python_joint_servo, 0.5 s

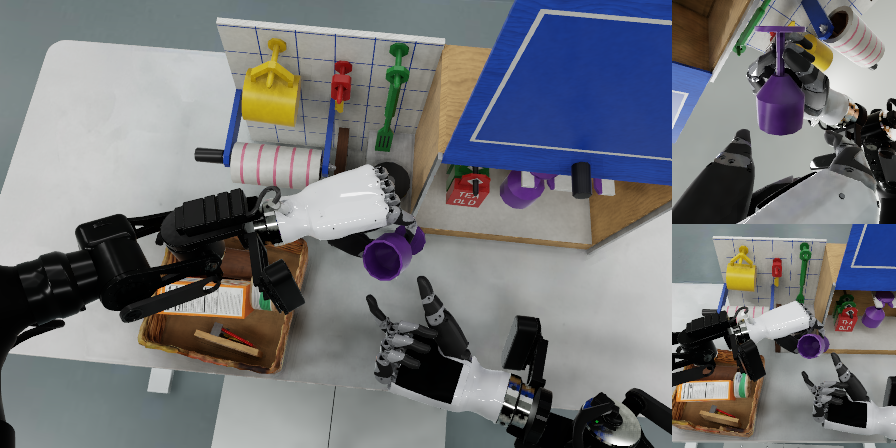R joints -1 -35 57 116 60 -22 -31, 302 -61 176, 77 54 35, -25 75 -61, 61, tips -3 128 206, 1 191 208, -20 118 166, -41 124 160, -62 131 156. L joints -58 25 -9 -79 93 22 -22, 368 -69 148, -17 -81 -57, 47 -57 67, 6, tips 14 126 199, 15 154 214, 27 115 170, 49 119 164, 70 124 158. Camera 176 0 757, 32 3 -95, 13 -99 1
right.servo_j([-0.019, -0.614, 1.003, 2.029, 1.053, -0.380, -0.536])
right.gripper.move(0.061)
right.move_thumb(-0.003, 0.128, 0.206)
right.move_index(0.001, 0.191, 0.208)
right.move_middle(-0.020, 0.118, 0.166)
right.move_ring(-0.041, 0.124, 0.160)
right.move_little(-0.062, 0.131, 0.156)
left.servo_j([-1.014, 0.432, -0.149, -1.384, 1.618, 0.392, -0.385])
left.gripper.move(0.006)
left.move_thumb(0.014, 0.126, 0.199)
left.move_index(0.015, 0.154, 0.214)
left.move_middle(0.027, 0.115, 0.170)
left.move_ring(0.049, 0.119, 0.164)
left.move_little(0.070, 0.124, 0.158)

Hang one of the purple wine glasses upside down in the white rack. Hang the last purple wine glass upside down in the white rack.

right.servo_j([0.029, -0.620, 0.988, 2.028, 1.093, -0.394, -0.509])
right.gripper.move(0.066)
right.move_index(0.000, 0.190, 0.208)
right.move_middle(-0.019, 0.118, 0.166)
left.gripper.move(0.000)
